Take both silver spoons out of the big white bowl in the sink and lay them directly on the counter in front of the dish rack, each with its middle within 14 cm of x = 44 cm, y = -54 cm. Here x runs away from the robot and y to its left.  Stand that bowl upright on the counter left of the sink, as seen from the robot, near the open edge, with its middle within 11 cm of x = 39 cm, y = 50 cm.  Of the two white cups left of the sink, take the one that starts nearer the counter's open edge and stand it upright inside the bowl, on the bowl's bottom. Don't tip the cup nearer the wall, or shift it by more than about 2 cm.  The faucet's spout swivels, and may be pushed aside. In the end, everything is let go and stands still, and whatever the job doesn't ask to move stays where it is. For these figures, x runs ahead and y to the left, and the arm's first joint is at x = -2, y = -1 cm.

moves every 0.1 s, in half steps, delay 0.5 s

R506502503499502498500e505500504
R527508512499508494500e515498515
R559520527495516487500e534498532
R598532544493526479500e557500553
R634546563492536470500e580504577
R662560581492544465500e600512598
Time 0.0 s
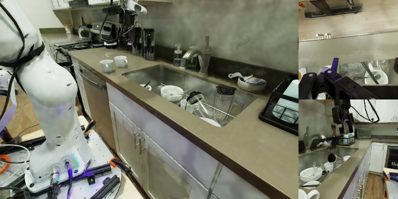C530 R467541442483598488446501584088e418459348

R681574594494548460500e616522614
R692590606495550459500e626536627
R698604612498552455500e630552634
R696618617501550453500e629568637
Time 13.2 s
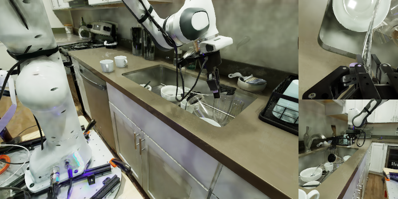C530 R569569372534592482546500589019e444461352

R581498427503504498490
R573498439
R576498435501504497490
R577498432502504499490
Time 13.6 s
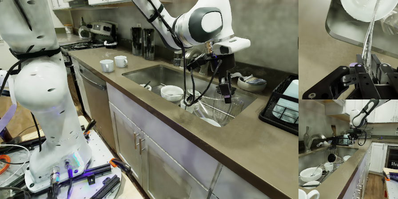C530 R575569362532593483549500587019e448463352

R582498425500506500490
R573498434
R573498430500506500490
R573498430501506502490
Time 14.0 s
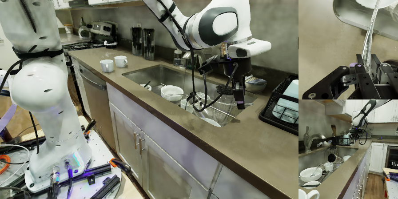C530 R581569353530594483551499586019e453464352

R577498420501506502490
R569496432
R572502428499504503490
R574508427499504503490
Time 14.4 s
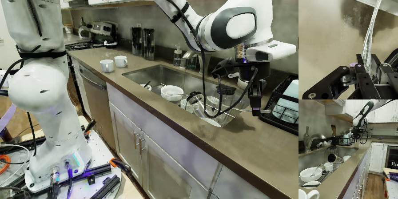C530 R588569343529594483553499585019e458467352

R574510427499504503490
R570518433
R564524442500504500490
R556530457
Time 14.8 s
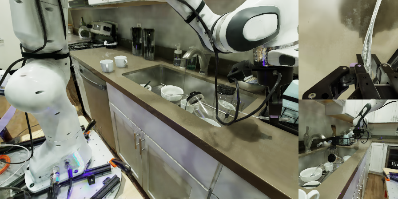C530 R595569333527595483556499583019e465470352

R549532466
R542534477
R539532483
R536528487
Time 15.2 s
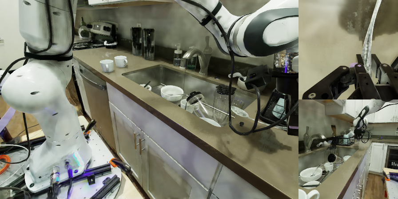C530 R601572323525595483558500582019e471474351

R535522489
R534518490499498494490
R533518493501498493490
R533516493501498493490
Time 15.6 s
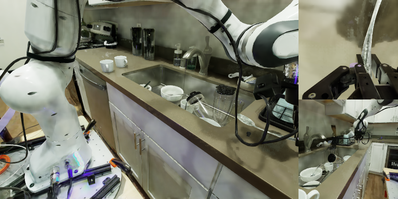C530 R603577319523596483559501581019e476478350

R530514492501498493490
R530512492501498493490
R530510492501498493490
R530506492501498493490
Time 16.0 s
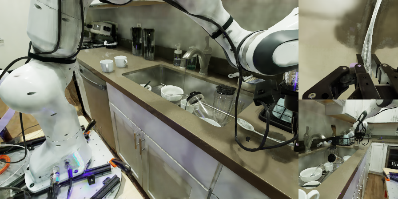C530 R603581319522596482559501581019e478479350

R528502493501498493490
R527500492499498494490
R527498492499498494490
R528498493499498494518
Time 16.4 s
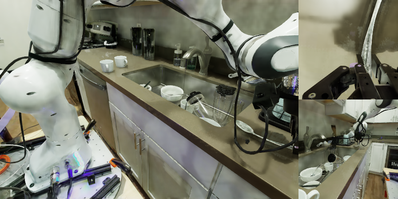C530 R604583319522596483559501581019e479480350

R526500493499498494518
R518502495500500496518
R510502497501500497510
R504502500
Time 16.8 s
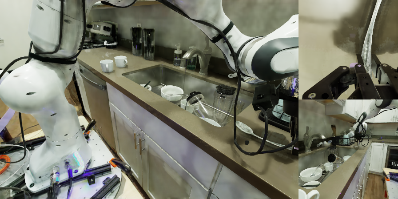C530 R604584319523596483558501581019e479481350

hold
hold
hold
hold
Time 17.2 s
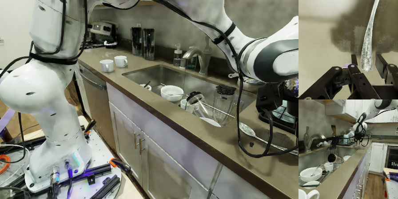C530 R607584318525595483558499581037e480482350

hold
hold
hold
hold
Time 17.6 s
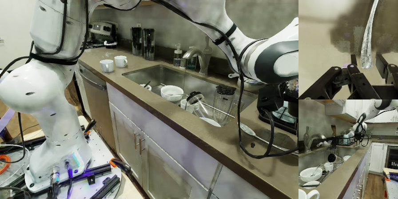C530 R608584318526595483558499581037e480481350

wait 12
R496478500
R497456502
R494438506
R489426509
R484432513498498501500
R483444519
R477460524495498503500
R471472525494498506500
R462482535493500504500
R454484541495502503500
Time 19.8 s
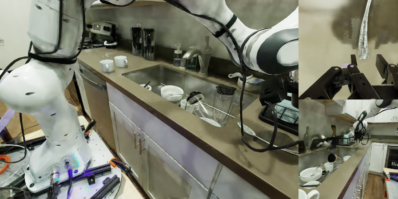C530 R608575319527595484558497581037e478479350

R442490555495504503500
R433494565496504500500
R428498572495504498500
R426500573495504498500
